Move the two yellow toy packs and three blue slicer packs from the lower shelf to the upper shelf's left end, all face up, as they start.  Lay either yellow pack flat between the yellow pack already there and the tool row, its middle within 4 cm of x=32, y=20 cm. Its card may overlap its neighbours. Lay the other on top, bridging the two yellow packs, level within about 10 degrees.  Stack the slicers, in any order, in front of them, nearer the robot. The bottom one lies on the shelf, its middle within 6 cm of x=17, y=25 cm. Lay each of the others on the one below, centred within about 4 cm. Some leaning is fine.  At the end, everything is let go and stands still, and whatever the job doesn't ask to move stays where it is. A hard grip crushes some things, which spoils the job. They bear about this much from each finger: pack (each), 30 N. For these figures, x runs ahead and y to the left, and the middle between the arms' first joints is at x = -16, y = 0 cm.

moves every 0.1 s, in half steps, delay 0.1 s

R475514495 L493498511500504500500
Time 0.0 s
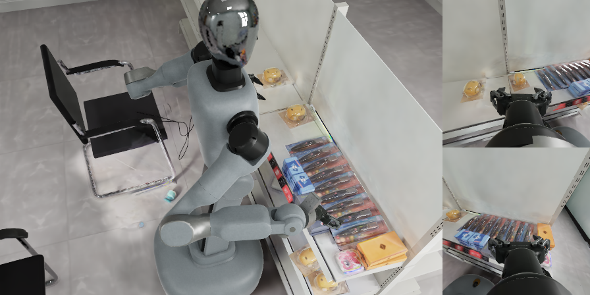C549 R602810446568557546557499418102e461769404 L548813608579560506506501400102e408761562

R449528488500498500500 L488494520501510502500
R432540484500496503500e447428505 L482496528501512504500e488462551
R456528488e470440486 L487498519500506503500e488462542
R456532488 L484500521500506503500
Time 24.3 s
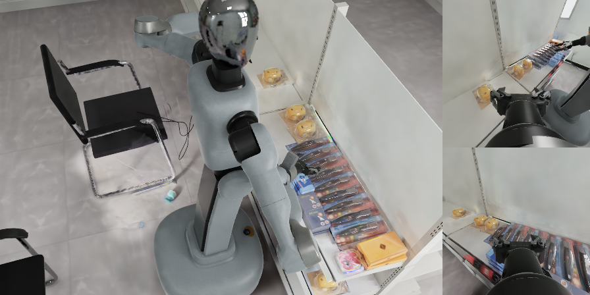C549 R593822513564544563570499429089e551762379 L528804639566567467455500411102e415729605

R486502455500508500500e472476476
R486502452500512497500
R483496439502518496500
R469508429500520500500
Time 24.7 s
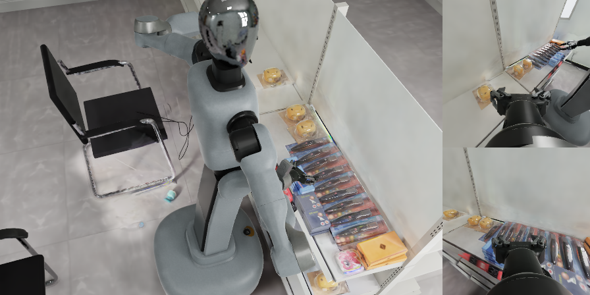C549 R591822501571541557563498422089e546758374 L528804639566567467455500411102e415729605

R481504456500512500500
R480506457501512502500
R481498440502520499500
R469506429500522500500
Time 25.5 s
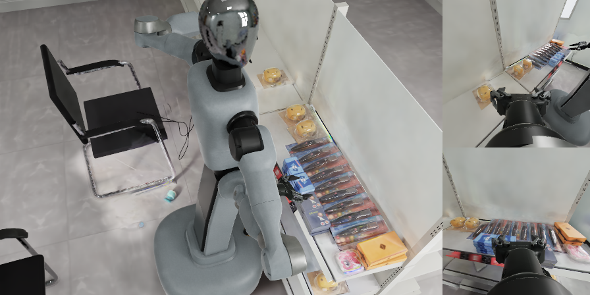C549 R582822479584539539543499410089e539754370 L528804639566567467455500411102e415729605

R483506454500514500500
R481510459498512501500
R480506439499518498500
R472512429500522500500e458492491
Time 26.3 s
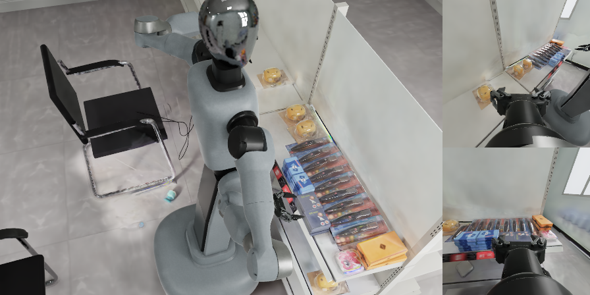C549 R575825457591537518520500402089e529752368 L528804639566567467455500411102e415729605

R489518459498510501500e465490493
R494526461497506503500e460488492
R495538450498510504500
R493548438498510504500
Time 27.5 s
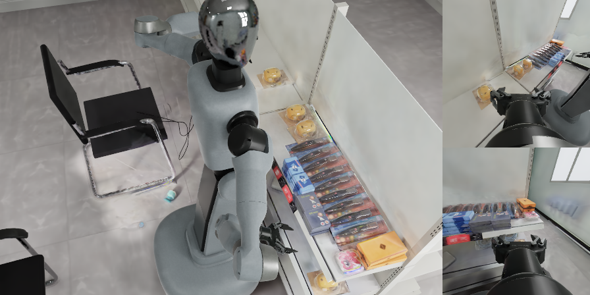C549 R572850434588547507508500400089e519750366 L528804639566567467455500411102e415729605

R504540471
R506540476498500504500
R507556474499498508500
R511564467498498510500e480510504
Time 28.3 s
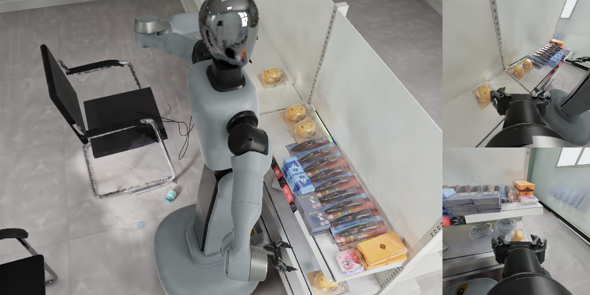C549 R573871425582556509510501401089e513753368 L528804639566567467455500411102e415729605

R510542481e465518511
R512544477497498503500
R517560483500496503500
R525568477500494503500e471542524
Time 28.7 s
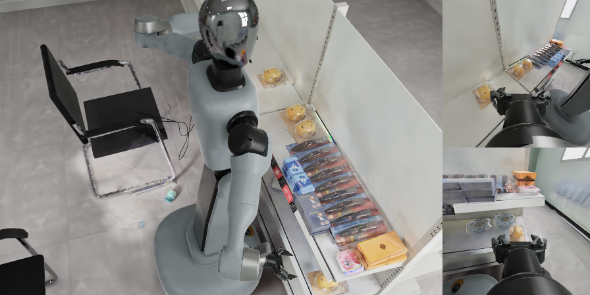C549 R575882422580559512514501401089e508758370 L528804639566567467455500411102e415729605

R516544484e464526520
R517542480499498498500
R521558490502494499500
R528564487502494499500
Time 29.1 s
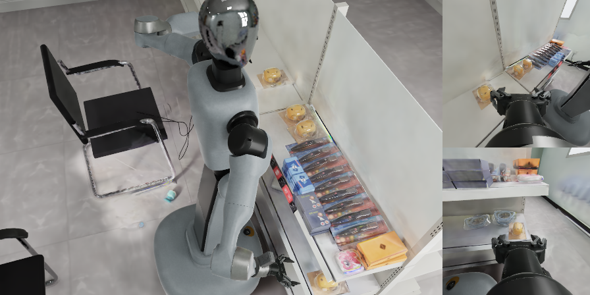C549 R578893420579559516518502402089e503765375 L528804639566567467455500411102e415729605

R524542488e476538531
R518536490499496498500e469534531
R515534490
R515534487499498498500
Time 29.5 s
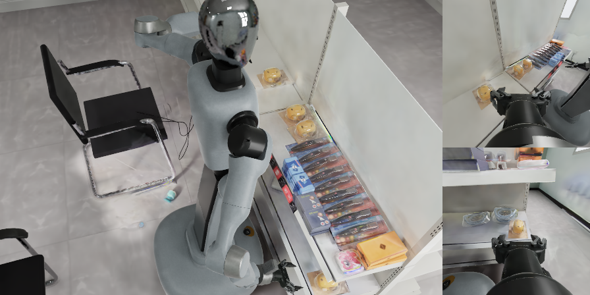C549 R582902420579558520522503403089e501773381 L528804639566567467455500411102e415729605

R519524495502496499500
R515520493e487522522
R512516495e481520524
R509512492499500498500
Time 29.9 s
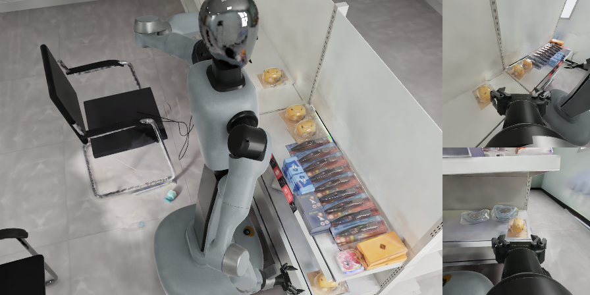C549 R584907419578558523525504403089e500778385 L528804639566567467455500411102e415729605

R506512492
R512510495
R510510499e488516520
R508510501502498499500e484516521
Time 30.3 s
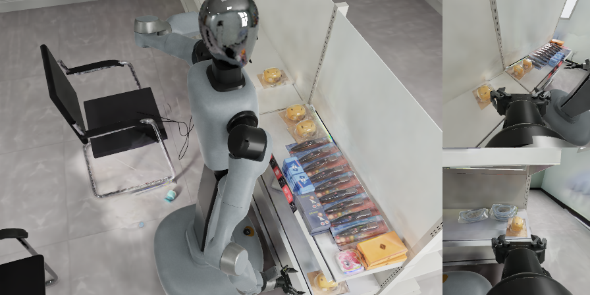C549 R585910419578558523526503403089e499780388 L528804639566567467455500411102e415729605

R505506493
R502502490
R506498498
R507498499
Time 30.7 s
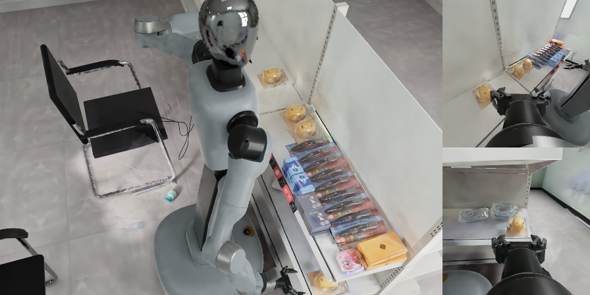C549 R585911418578558524526504404089e497782390 L528804639566567467455500411102e415729605

R507498499
R507498499
R503498500
hold
hold
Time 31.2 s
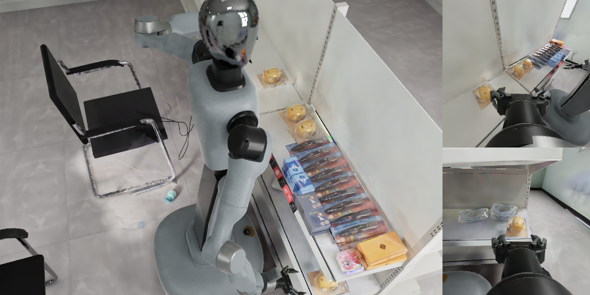C549 R586911418578557524526504404089e498783390 L528804639566567467455500411102e415729605

R528508508500502500513
R555518516498502501513
R572520523500502500509
R546512514e510526528
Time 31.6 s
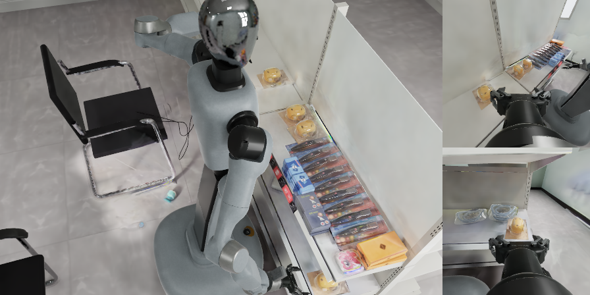C549 R593913420578558523525504403101e500786393 L528804639566567467455500411102e415729605

R540516513e509528532
R553524510500506500500
R568522516
R562524518
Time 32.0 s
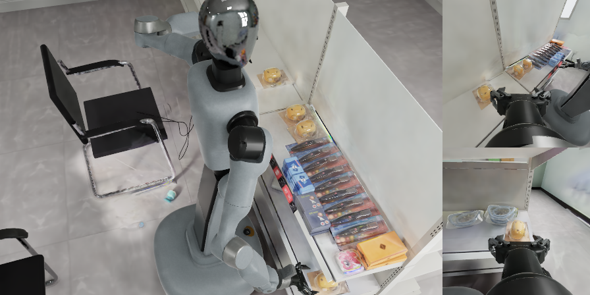C549 R603917424579558522524504403102e505792399 L528804639566567467455500411102e415729605

R549526511
R537524510498502501500
R525518508
R519516507
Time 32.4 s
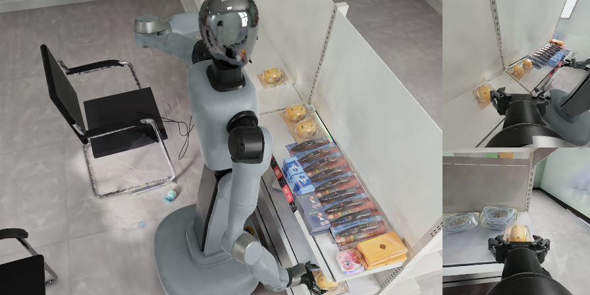C549 R613921426579557521523503403102e512797405 L528804639566567467455500411102e415729605

R517518504
R517514504
R512512505
R508510504
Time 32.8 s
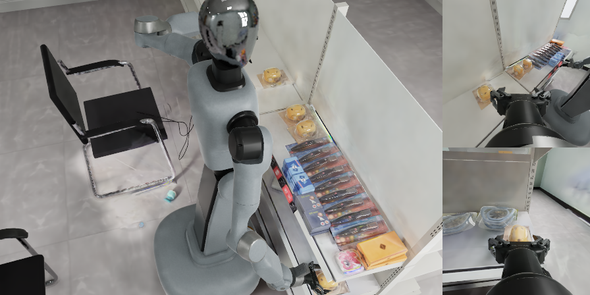C549 R617923427579558520522503403102e517799409 L528804639566567467455500411102e415729605

R508510504
R508508504
R508508504
R508508504e504508517
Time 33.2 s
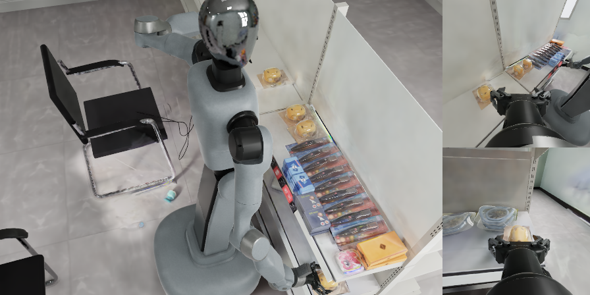C549 R619925428579558520522503403102e519800411 L528804639566567467455500411102e415729605

R504506502e500506513
hold
hold
hold
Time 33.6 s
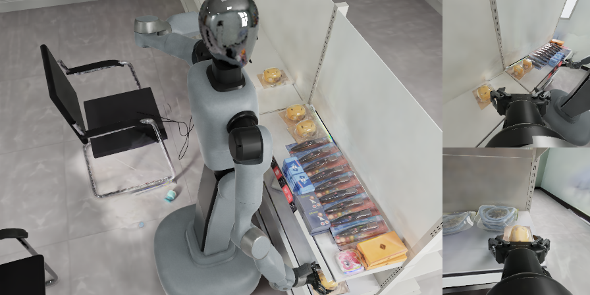C549 R619926428579558520523503403102e520801413 L528804639566567467455500411102e415729605

hold
R500500500501500502494
R500498500501500502494
R502498499500500500487
R499500498500500500487
R496502498500500500487
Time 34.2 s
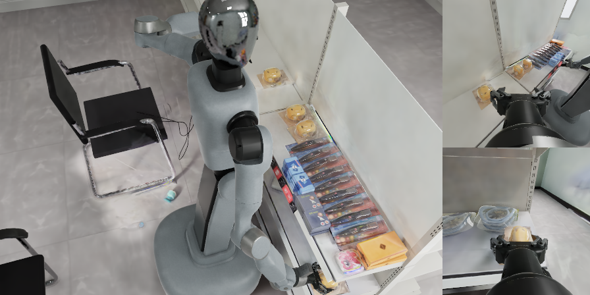C549 R620926428579558521523504403091e520801413 L528804639566567467455500411102e415729605

R498500501500500500487
R498502501500500500487
R498500501500500500487
R500500503500500500487
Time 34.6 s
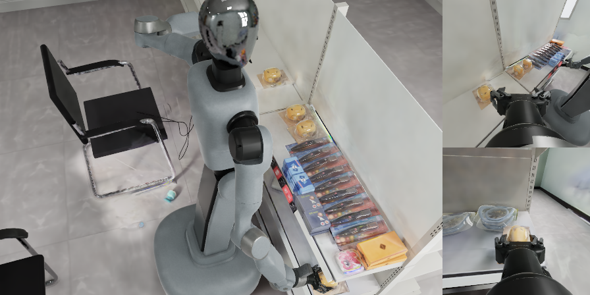C549 R620926428579558520523504403075e520801413 L528804639566567467455500411102e415729605

R500500503500500500487
R498500501500500500487
R498502501500500500487
R500502500500500500494
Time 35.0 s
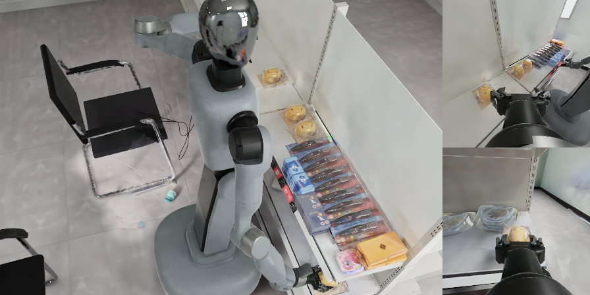C549 R620926428579558520523504403070e520801413 L528804639566567467455500411102e415729605

R500500500500500500494
R500502500498500501494
R500502500498500501504
hold
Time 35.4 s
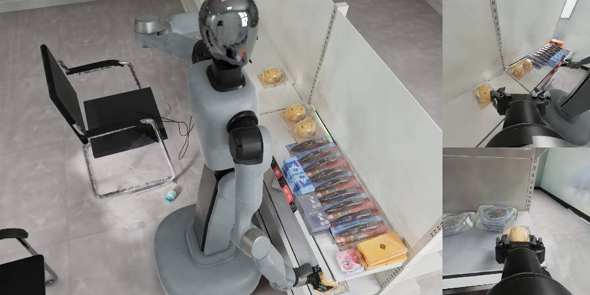C549 R620926428579558520522503403070e519801413 L528804639566567467455500411102e415729605

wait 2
R479498494
R461494491
R440488485
R435482481500498500500
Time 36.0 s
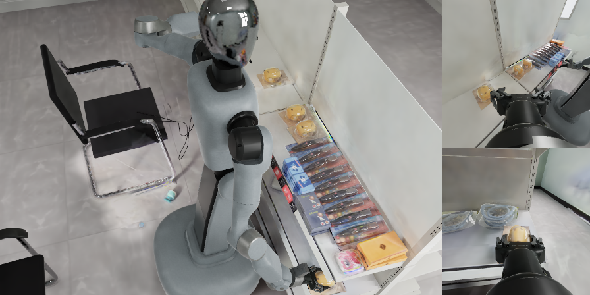C549 R614925428579558520523503403071e516800411 L528804639566567467455500411102e415729605

R458486488
R463480490500498497500
R454470494499496496500
R430474488e435472476
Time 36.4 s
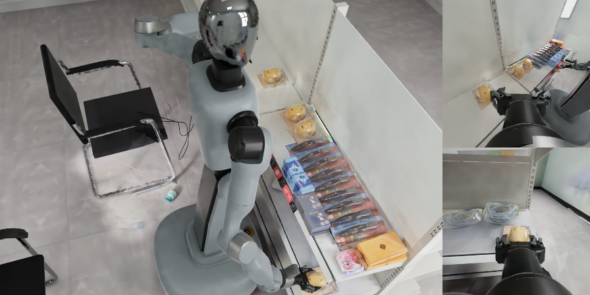C549 R604922426578558522524503403071e507796406 L528804639566567467455500411102e415729605

R455480493e451482489
R459478495500498500500
R449472496500494497500
R433472488499494498500
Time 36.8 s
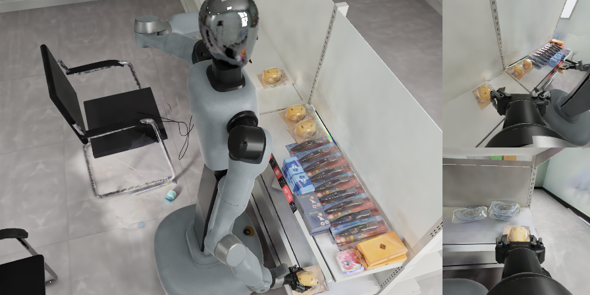C549 R593918425578558523527503404071e498792402 L528804639566567467455500411102e415729605

R455482490
R462474495499498498500e456478495
R453464497499496496500e448472494
R434464493
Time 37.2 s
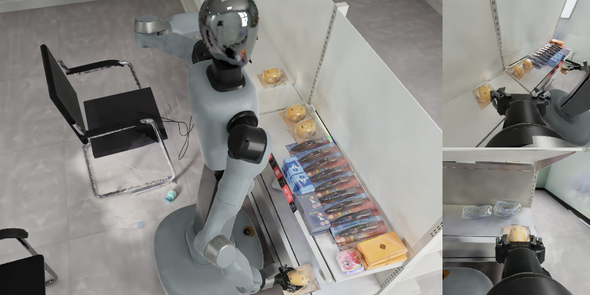C549 R582913424577558525530502405071e490786398 L528804639566567467455500411102e415729605

R456476495
R455454499499498496500
R440426503498496494500
R430410509499498496500e418422486
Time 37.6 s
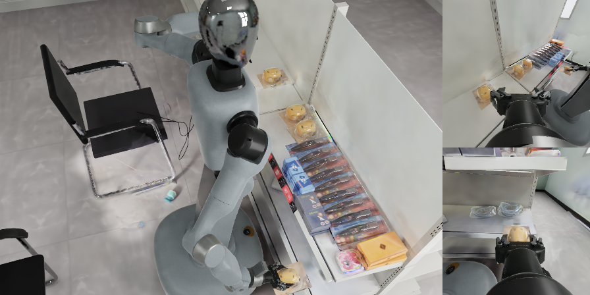C549 R571906423578557526531501405071e480778396 L528804639566567467455500411102e415729605

R445398515502500493500e415422498
R470386520504506492500
R480382522502506490500
R489380530502506490500
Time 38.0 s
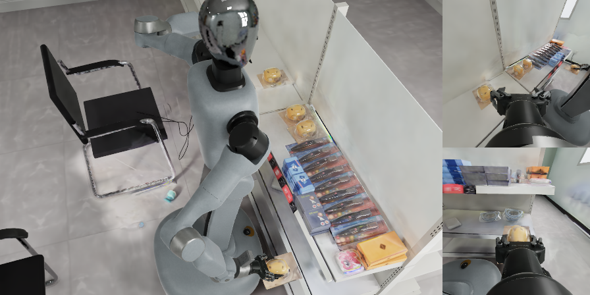C549 R560886426580554525530500405071e465762394 L528804639566567467455500411102e415729605

R493382529504506492500e437422519
R494380531504506492500e436424530
R495378525502508490500
R493380526502506490500
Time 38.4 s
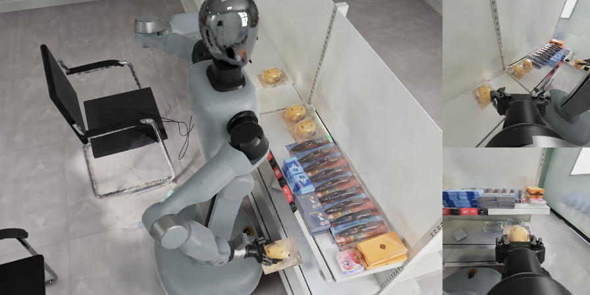C549 R557863432584549522526500403071e454747396 L528804639566567467455500411102e415729605

R495380528502506490500
R499382533504506492500e465418527
R502384540504504492500e472420526
R512394555502496493500
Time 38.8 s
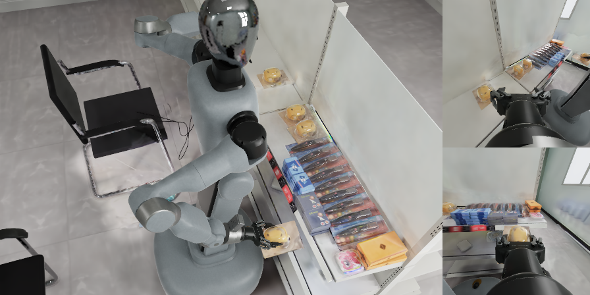C549 R556840438587544520522500402071e447731400 L528804639566567467455500411102e415729605

R521404569500490494500
R528430571502488496500
R530454567502488499500
R531464565502486499500e520510471
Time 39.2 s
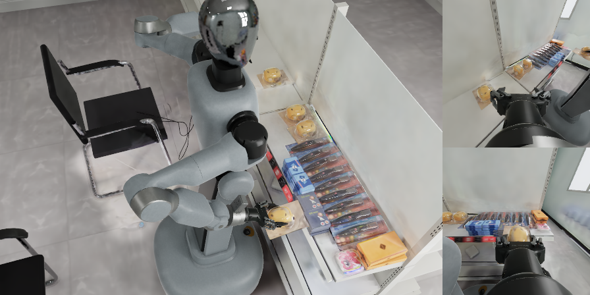C549 R559825451587543525529499404071e445722401 L528804639566567467455500411102e415729605

R524472545503490497500e521510469
R527482548502488499500
R530490558498484501500
R541480570500480497500
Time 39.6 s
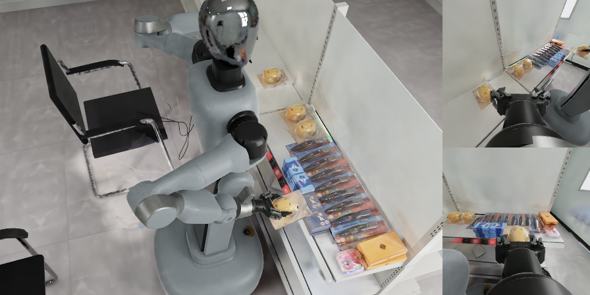C549 R563822461584544533537499407071e449725397 L528804639566567467455500411102e415729605

R529484547500486497500
R529486547502488499500
R532490560500484500500
R541482570502480499500
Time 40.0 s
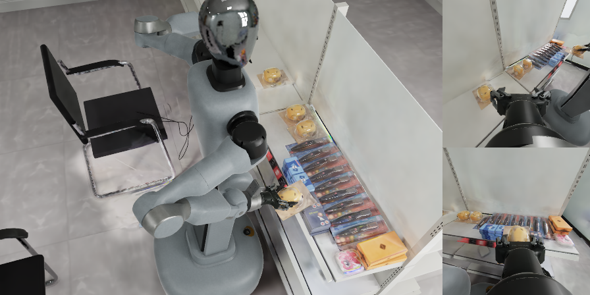C549 R569821471579545541547499412071e452734394 L528804639566567467455500411102e415729605

R530486548502486499500
R531484547500488497500
R532490560500484500500
R541482570502480499500
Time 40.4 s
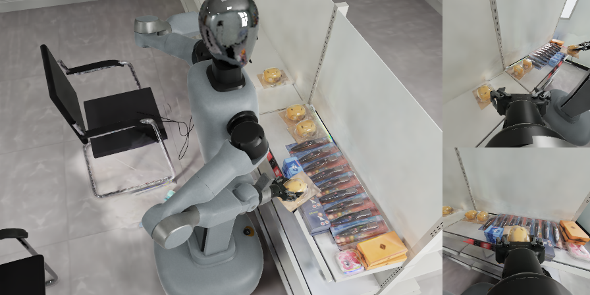C549 R574821482573547549556499417071e457745392 L528804639566567467455500411102e415729605

R529486547502488499500
R529484547500488497500
R529490559500482500500
R539482569502480499500
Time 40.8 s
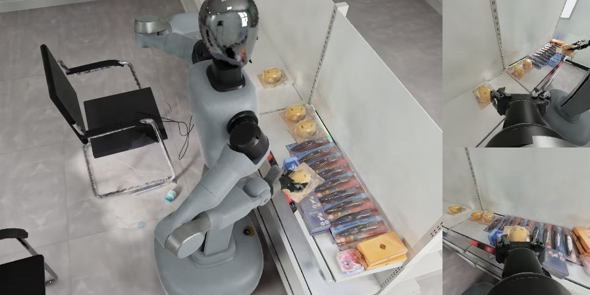C549 R580820493567548557565499424071e465758391 L528804639566567467455500411102e415729605

R530486545502488499500e540560511
R529488547502488499500e544558512
R529494559498484501500
R537488569499480498500
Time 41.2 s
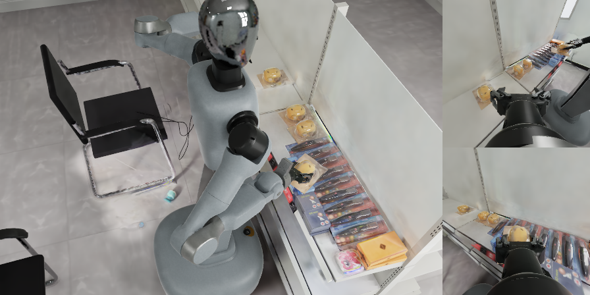C549 R585819503560549563573500432071e476772393 L528804639566567467455500411102e415729605

R526488546500486497500
R523492546499488498500
R522496560498482501500
R531488571500480500500
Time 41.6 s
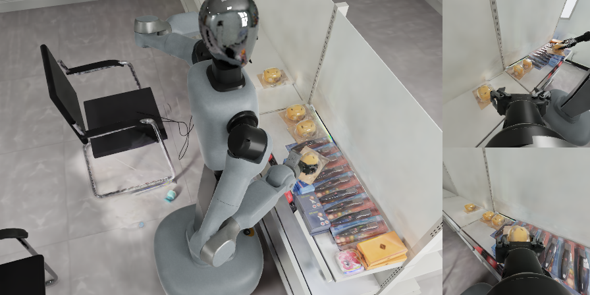C549 R590818514552551569580500440071e489784396 L528804639566567467455500411102e415729605

R523492546502486499500
R518492550502486499500e576526510
R516496562497482500500e597530516
R523492572496478498500
